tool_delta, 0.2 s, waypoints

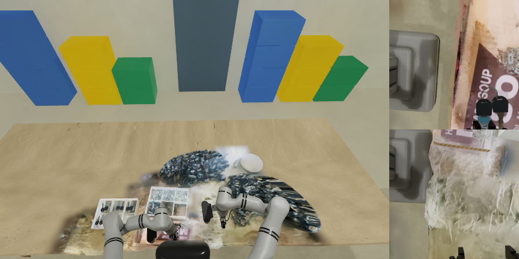R 161 1096 336, 8 100 1, -13 0 99, 63. L -93 1177 273, 15 99 1, -13 1 99, 13. Camera 1208, 1 73 68, 100 -1 0

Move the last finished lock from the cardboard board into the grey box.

R500500500500500500501 L499501475499501494487
